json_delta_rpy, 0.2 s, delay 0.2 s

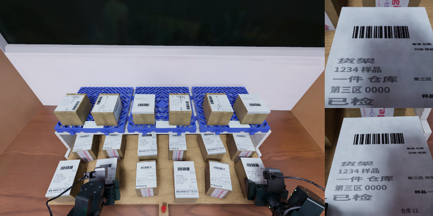R 280 -357 90, 84 -1 -55, -2 -100 0, 77. L 268 235 88, 80 10 -58, 12 -99 -1, 77. Camera 48 6 713, 71 2 -70, 2 -100 0

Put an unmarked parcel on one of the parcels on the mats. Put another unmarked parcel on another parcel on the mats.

{"right": {"position": {"x": -2.8, "y": 7.2, "z": 36.5}, "rotation": {"roll": 0.2, "pitch": 0.3, "yaw": -0.5}, "grip": 0.37}, "left": {"position": {"x": 1.8, "y": -6.0, "z": 33.8}, "rotation": {"roll": 0.0, "pitch": 0.3, "yaw": -0.2}, "grip": 0.37}}
